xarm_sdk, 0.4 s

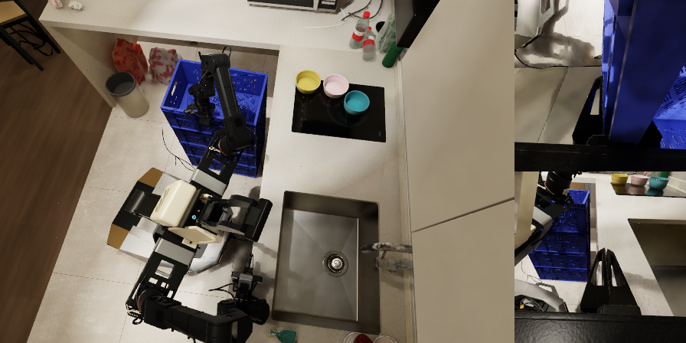R 215 -62 81, -20 98 -4, 98 20 0, 0. L -250 489 -125, 0 1 -100, -18 98 1, 15. Camera 272 -140 1181, -14 33 -93, 93 38 0
right.set_servo_cartesian([215.2, -62.0, 80.5, 178.9, -87.8, 102.7])
right.set_gripper_position(0)
left.set_servo_cartesian([-250.3, 488.6, -125.0, 179.5, -0.1, -169.4])
left.set_gripper_position(136)

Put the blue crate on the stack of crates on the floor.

right.set_servo_cartesian([215.3, -61.7, 80.6, 180.0, -87.8, 101.5])
left.set_servo_cartesian([-248.9, 489.3, -132.7, 179.5, 0.4, -168.9])
left.set_gripper_position(0)
